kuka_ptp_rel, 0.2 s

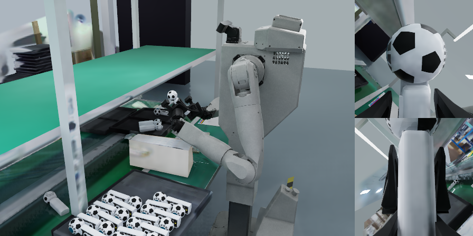R joints -12 -56 59 124 -90 13 29, 351 15 303, 33 88 35, 71 1 -71, 29. L joints -16 20 -12 -125 70 32 33, 397 20 345, 37 -86 35, -70 -1 71, 45. Camera -271 1679 903, 35 -87 -34, -93 -37 0

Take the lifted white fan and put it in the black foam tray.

R: PTP_REL {A1 0.00, A2 -0.10, A3 0.09, A4 0.06, A5 -0.12, A6 0.07, A7 -0.04}
R: GRIP(0.0)
L: PTP_REL {A1 0.02, A2 -0.09, A3 0.04, A4 -0.01, A5 -0.07, A6 -0.01, A7 -0.32}
L: GRIP(49.3)
